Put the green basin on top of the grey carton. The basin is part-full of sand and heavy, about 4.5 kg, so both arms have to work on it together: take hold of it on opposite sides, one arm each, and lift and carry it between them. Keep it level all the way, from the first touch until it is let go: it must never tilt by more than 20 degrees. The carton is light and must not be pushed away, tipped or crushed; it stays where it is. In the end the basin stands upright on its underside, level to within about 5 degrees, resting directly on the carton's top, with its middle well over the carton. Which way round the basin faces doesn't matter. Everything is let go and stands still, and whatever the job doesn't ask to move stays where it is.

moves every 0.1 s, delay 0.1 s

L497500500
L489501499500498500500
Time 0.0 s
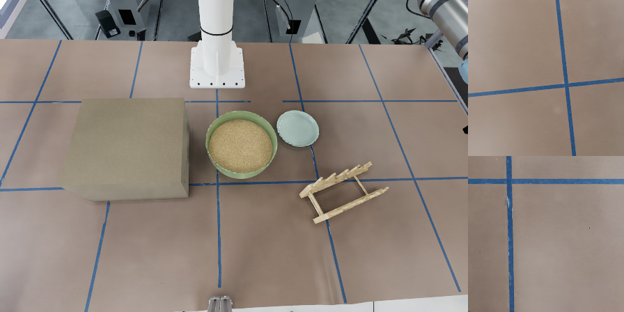C565 R270665352497600508400497495087 L700645344504600494400504506088

L477502497500496500500
L462502496500493500500
L446503496500490499500
L431504497499487499500
L417505499499485500500
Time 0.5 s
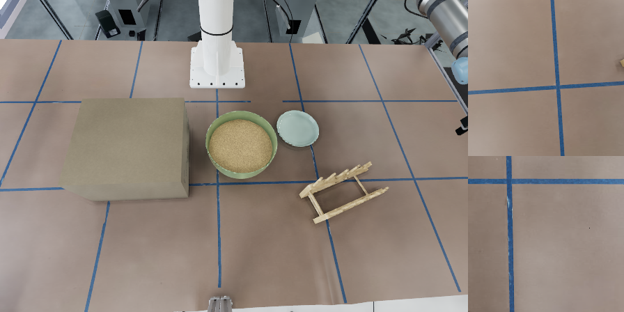C565 R270665352497600508400497495087 L690646343505600494400505499088

L406505503499483500500
L397505507499482501500
L391504513498480502500
L388503519498480503500
L388501524498479504500
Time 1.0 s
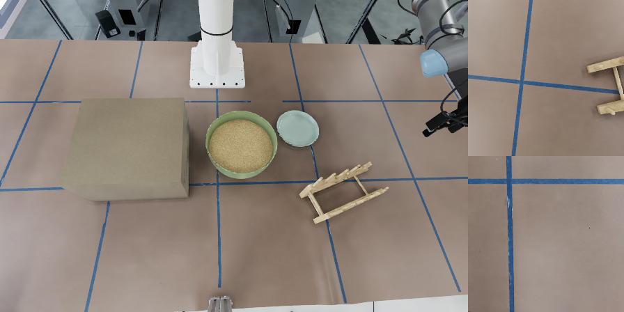C565 R270665352497600508400497495087 L664647345505600494402504483088

L391500529498480504500
L396498533499480505500
L404497535499481505500
L414495535500483505500
L426495533500485505500
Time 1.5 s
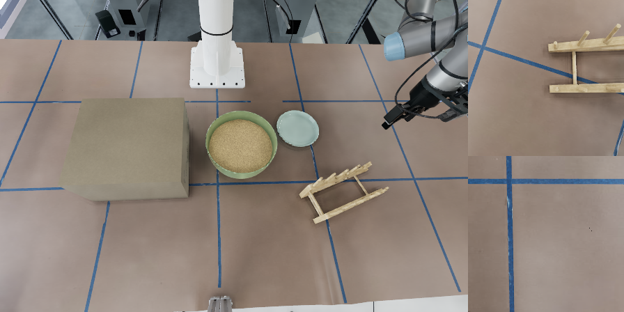C565 R270665352497600508400497495087 L632647353502600493407499463088

L441495528500488504500
L457496521500491503500
L473497514500494502500
L484498508500497501500
L492499504
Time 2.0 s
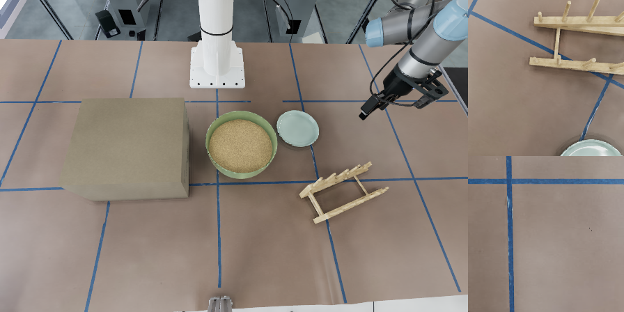C565 R270665352497600508400497495087 L615646361499600493412496452088

L496499502
L498499501
hold
L497500500
L490503498500498500500
L478507497500495500500
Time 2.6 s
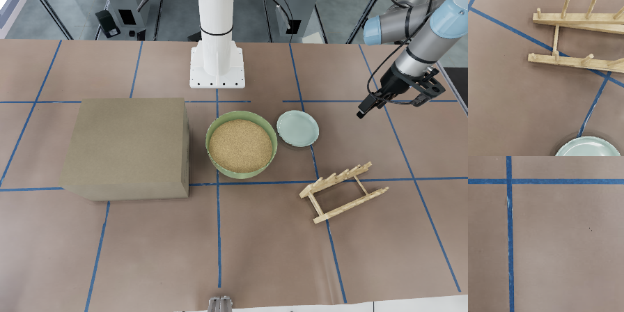C565 R270665352497600508400497495087 L614646362499600493413496451088

L462512495500492500500
L447517494499489499500
L431522495499486499500
L417525498499484499500
L405527502499482500500
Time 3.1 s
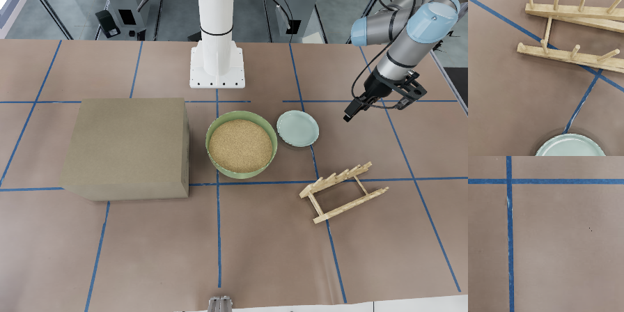C565 R270665352497600508400497495087 L601649361500600493417496444088

L394528508499481501500
L387527514498479502500
L382525521498479504500
L381523527498478505500
L384519533498479506500
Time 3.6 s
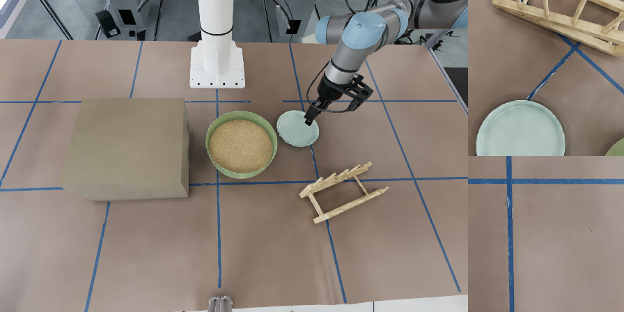C565 R270665352497600508400497495087 L566658365500600491432494427088

L390516536499479506500
L399512537499481506500
L412509535500483505500
L428506531500486505500
L447504524500490504500
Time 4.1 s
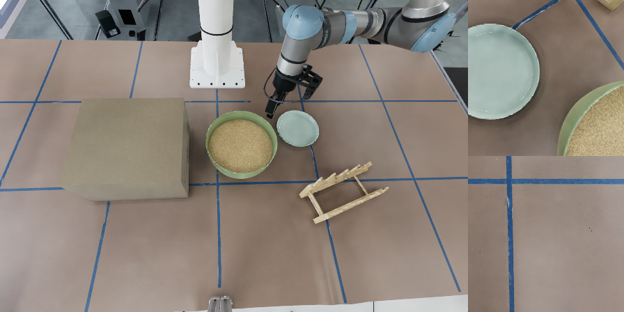C565 R270665352497600508400497495087 L538662375496599490447489416088

L466502516500494502500
L481501509500496501500
L490501504
L495501501
L498501500
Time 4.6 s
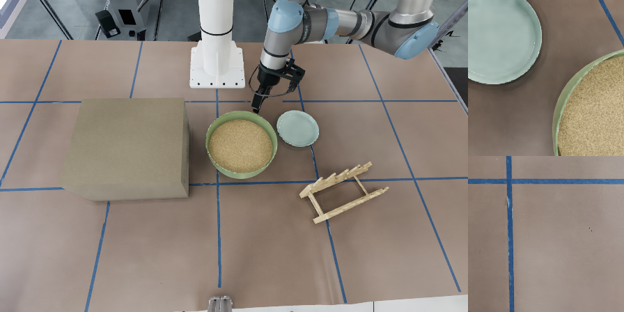C565 R270665352497600508400497495087 L528662380495599490454488412088

hold
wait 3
R506498494500499500500
R524493477500496500500
R553484452500491500500
R591474425500485500500
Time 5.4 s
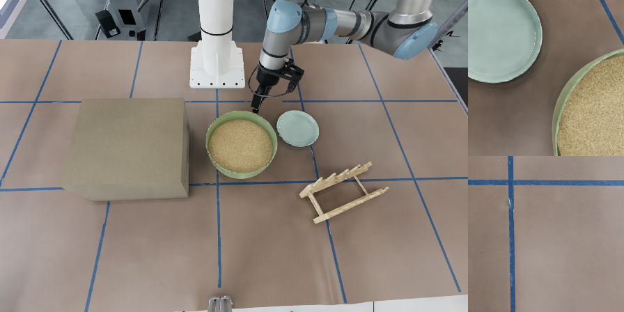C565 R271665350497600508400497494087 L528663380495599490454488412088

R583477434500487500500
R617470420500483500500
R592477441500487500500
R632469431500482499500
R605476449500486499500
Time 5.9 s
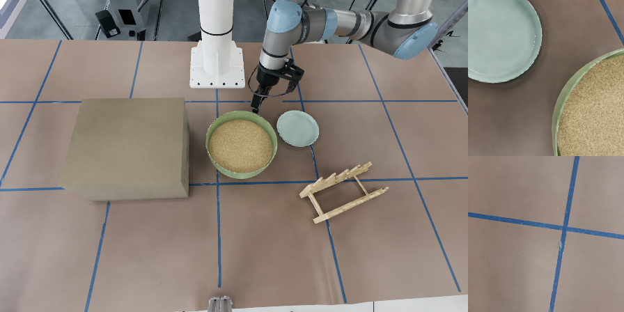C565 R298657329496600507402497479087 L528663380495599490454488412088

R650467443501480498500
R619474459501484499500
R665464459501479498500
R630471472501484498500
R599478481500488498500
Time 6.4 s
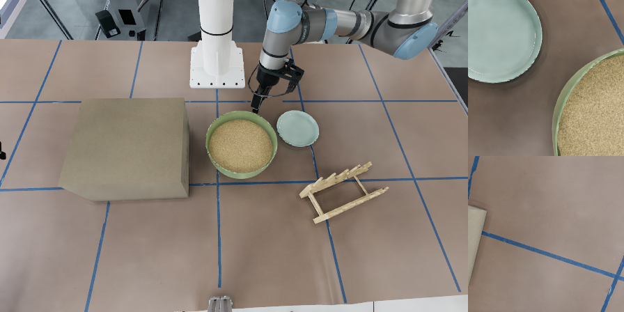C565 R337649313496600507407499462087 L528663380495599490454488412088

R635469487500484497500
R606475493500487498500
R658462501501481496500
R626469504501485497500
R662457518501481496500
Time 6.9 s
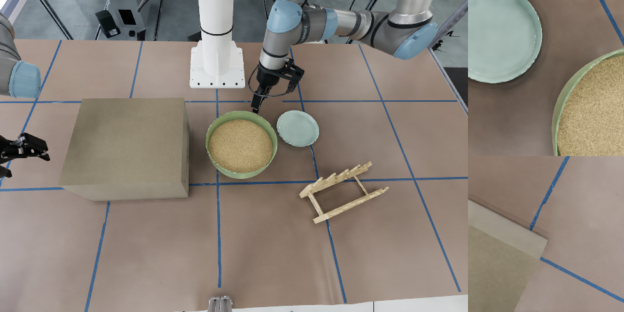C565 R375640308497600507414502448087 L528663380495599490454488412088

R624466517501485496500
R649456532501482495500
R612466528501486496500
R628458540501484495500
R595468533501488496500
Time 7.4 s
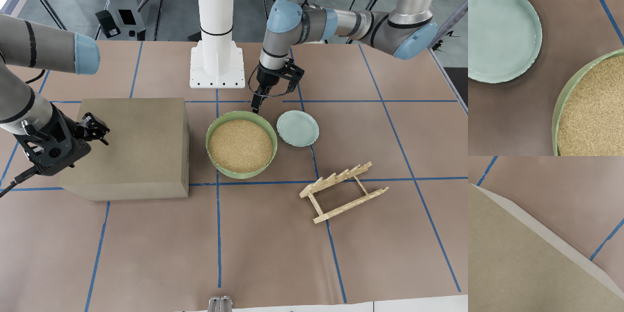C565 R416629313500600508425506434087 L528663380495599490454488412088

R602463541501487496500
R595463543501488496500
R581467539501490496500
R558476529500492497500
R536484519500495498500
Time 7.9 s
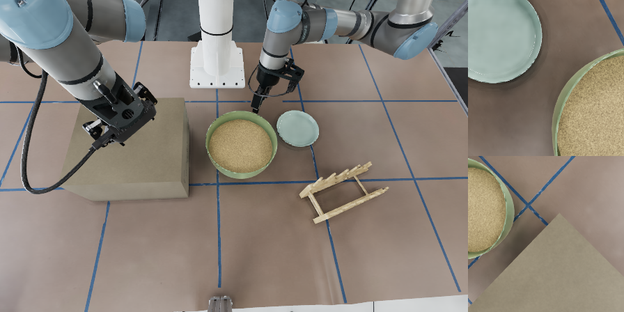C565 R445619324503599510434509426087 L528663380495599490454488412088

R519491511
R509495506
R505498503
R502499501
hold
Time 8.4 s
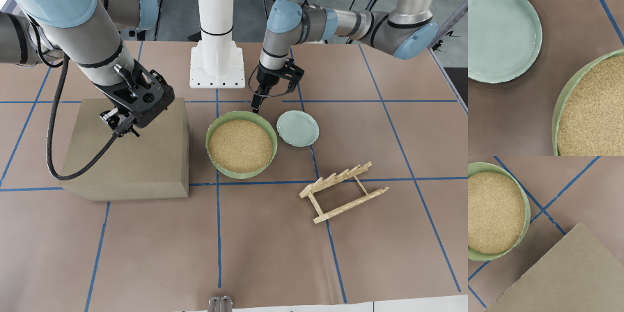C565 R452616328504599510437510423087 L528663380495599490454488412088

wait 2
R505505498
R520517491500498500500
R541537484500495500500
R564560478500492500500
R584581476500489499500
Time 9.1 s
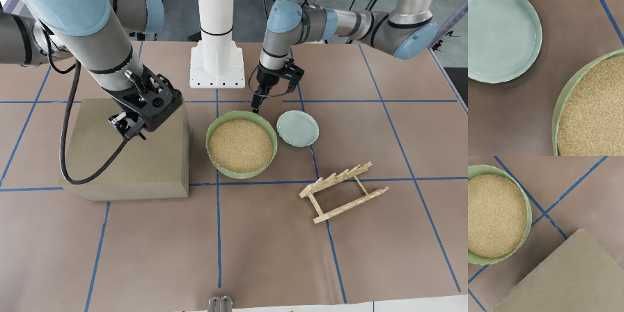C565 R457619326504599510438510422087 L528663380495599490454488412088

R597597480501488498500
R578580486501490498500
R578584494501490498500
R574583501500491498500
R569580506500491498500
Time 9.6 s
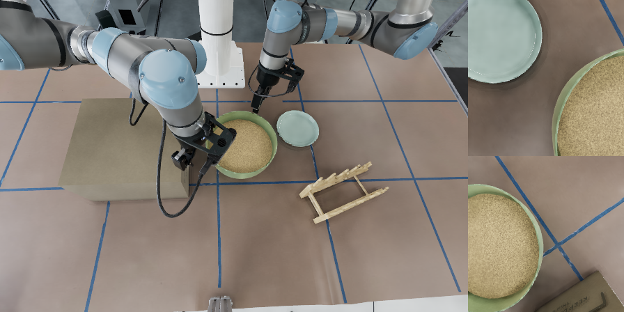C565 R483646320505599511448512415087 L528663380495599490454488412088

R557567508500493498500
R539547507500495499500
R523529505500497499500
R512515502
R505508501
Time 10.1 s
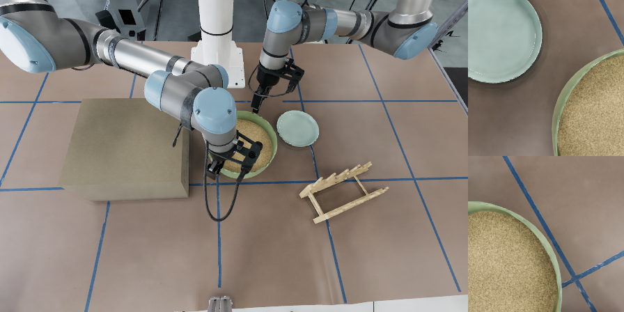C565 R497662322506599511454512412087 L528663380495599490454488412088

R502504500
R500502500
hold
hold
hold
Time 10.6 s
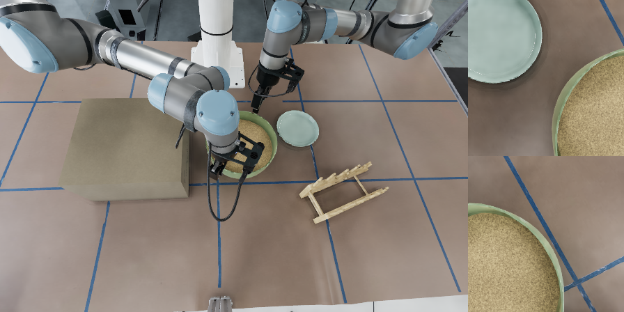C565 R498663322506599511454512412087 L528663380495599490454488412088

hold
R499506499500500500473 L500506499500500500473
R499512498500500500473 L499512499500500500473
R499518497500500500473 L499518498500500500473
R499522497 L499522498
R498525497500500501487 L500524498500500500481
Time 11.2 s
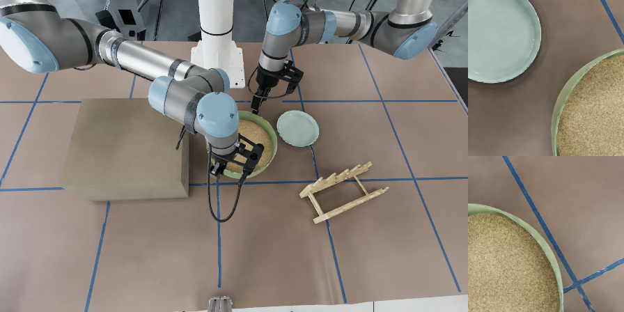C565 R498664322506599511454512412067 L527665379495599489454488412072

R498521498 L500520498
R498521499 L500521498
R499522500 L500522498
R500523501 L500523498
R500525501 L499525498
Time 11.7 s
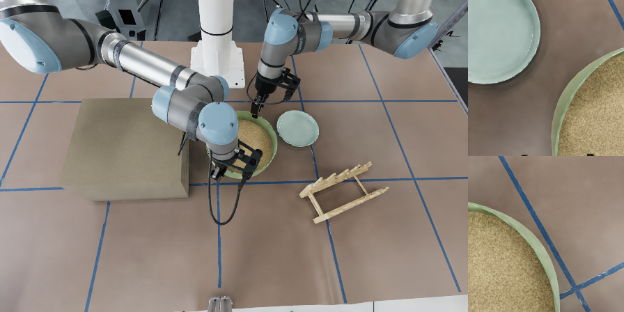C565 R498671321505599511454512412060 L527671378495599489454488412061

R500526501 L499525498
R499521501 L500521499
R499519501501500500480 L500519499500500500480
R499518501501500500480 L500518499500500500480
R499516501500500500480 L500516499500500500480
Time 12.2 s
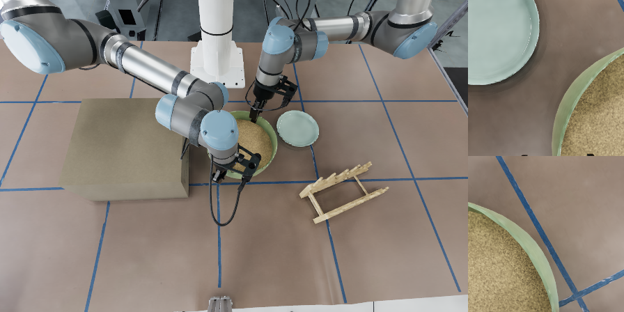C565 R498677322505599511454512412060 L527677378494599489454488412061

R500514502 L500514499
R500510502500500500460 L500510500500500500460
R499507501500500500460 L500507500500500500460
R499504501500500500460 L500504501500500500460
R499502500500500500460 L501503501500500500460
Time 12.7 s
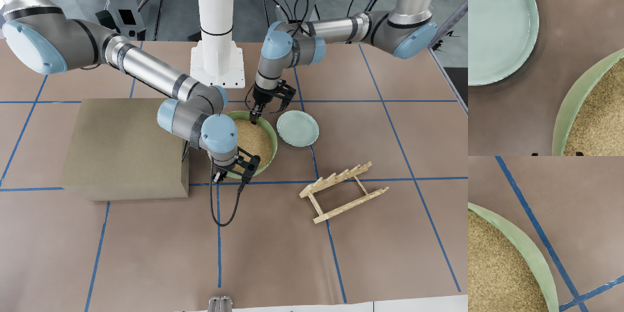C565 R498681322506599511454512412026 L526681377494599489454488412032

R499502500500500500474 L501502501500500500469
R500501502501500500489 L501501501500500500484
R500501502501500500490 L501499501500500500492
R500501502501500500490 L503496502500500500492
R500501501500500500490 L502496502500500500492
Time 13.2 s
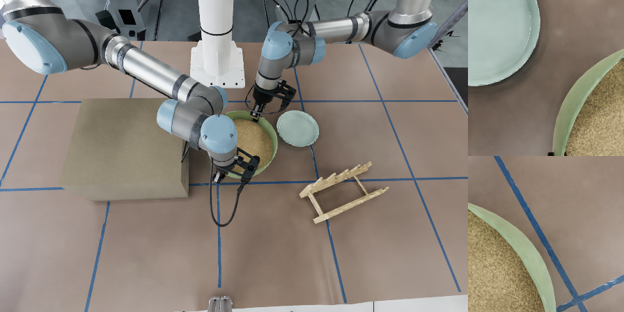C565 R498681322506599511454512412010 L527681377494599489454488412009

L501497502
L501497502
L500497501
L499498501
R500498499 L498497500
R501497498 L497496500
R502495497 L496494499499501501492
R503493497499500499490 L495493499
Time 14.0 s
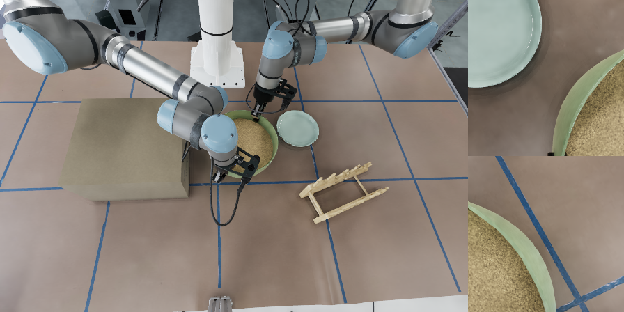C565 R498681322506599511454513412010 L528680378495599489454488412009

R503491497 L495491499
R504489496 L495489499
R504485496 L495486499
R503482497 L495484498
R503477497 L496479498
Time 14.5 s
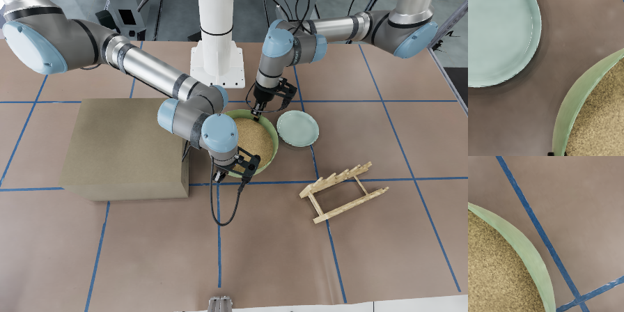C565 R498680322506599511454512412010 L527679378495599489453488412009

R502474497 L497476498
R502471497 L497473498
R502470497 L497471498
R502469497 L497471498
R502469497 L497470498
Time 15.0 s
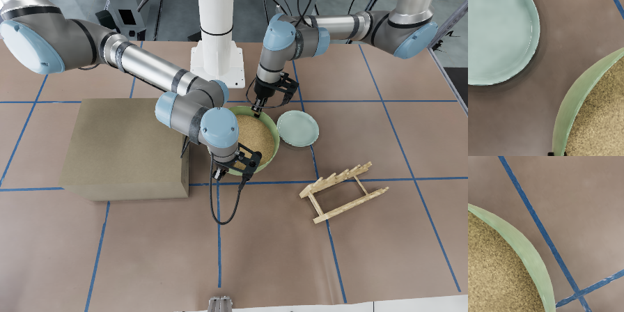C565 R498674322506599511454512412010 L527673378495599489453488412009

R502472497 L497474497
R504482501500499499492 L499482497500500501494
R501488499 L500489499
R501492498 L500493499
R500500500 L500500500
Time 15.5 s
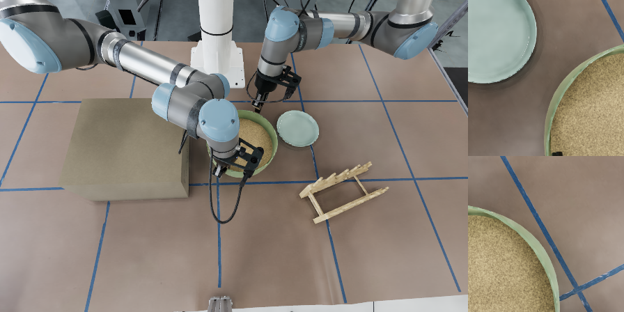C565 R499668322507599511454512412001 L526667378494599489453487412001

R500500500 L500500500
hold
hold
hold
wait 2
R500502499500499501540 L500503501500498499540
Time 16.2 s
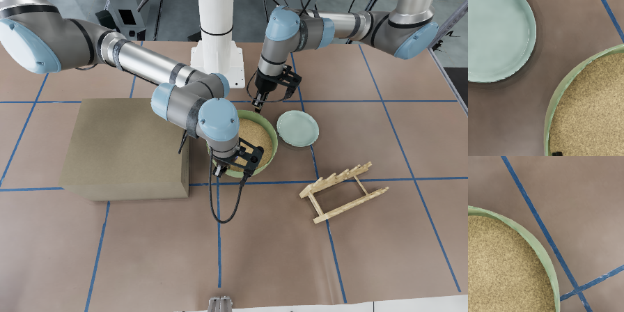C565 R499668322507599510455512412001 L526667378493599489453487412001

R501504499500497501540 L499505502500497499540
R503508498501495501540 L497509505500494499540
R505512497501493501540 L495513508500492499540
R506515498501493501526 L494516508500492499531
R506518498501493501510 L494519508500493499516
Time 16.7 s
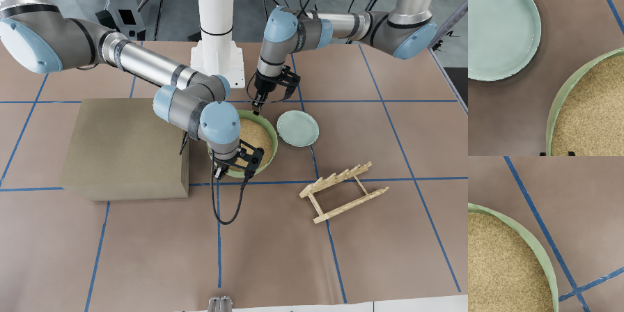C565 R499670321506599511457512410035 L526669378495599489457488410033

R506519499500494501500 L494521507500494499500
R505520500500495501500 L495522505500496500500
R504519500500497500500 L495522503
R503518501 L496521501
R503516501 L498520500
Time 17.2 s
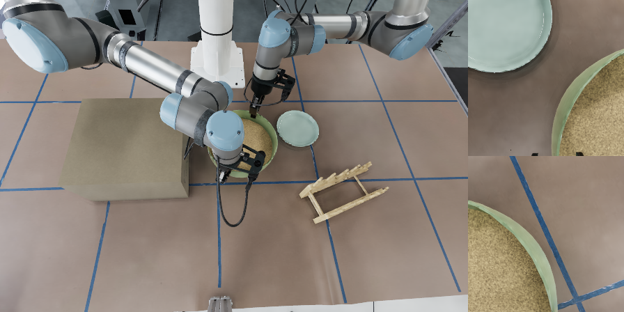C565 R500676321504599512462512408040 L525675380496599489462488408041

R503514501 L498518500
R502513501 L499516500
R502510501 L499513500
R502509501 L499511500
R501508501 L499510500
